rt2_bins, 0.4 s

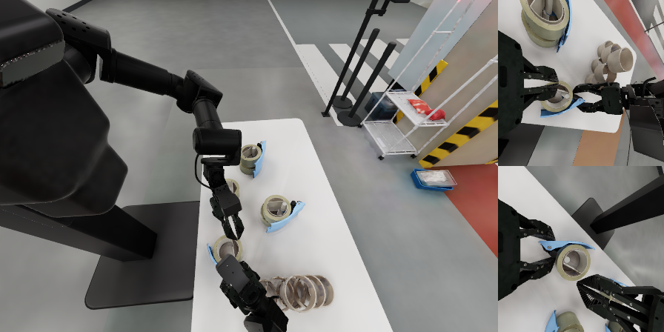R 353 -230 26, -35 40 -85, 76 65 0, 41. L 377 -128 82, 22 -52 -83, -91 -41 2, 3. Camera 403 -301 717, 5 60 -80, 100 -7 0

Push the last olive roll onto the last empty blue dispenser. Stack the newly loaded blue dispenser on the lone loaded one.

0 127 138 165 127 129 125 255 127 185 165 128 128 128 63
